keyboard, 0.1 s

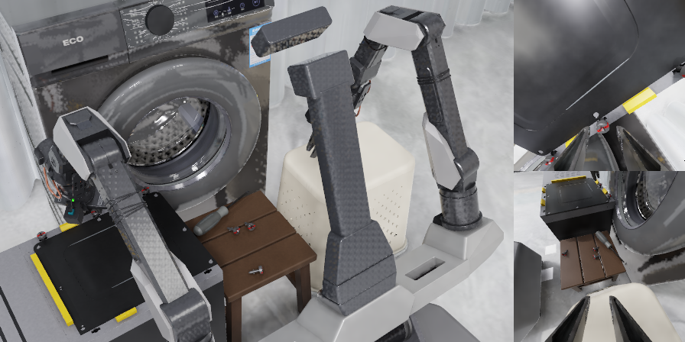R 139 1001 1175, -45 88 -13, -27 0 96, 19. L -386 1041 1012, 1 93 37, -99 -3 10, 27. Camera 1467, 0 67 74, 100 0 0

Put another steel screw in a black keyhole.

L> d16 r6 w1 k1 e4 j3 x1
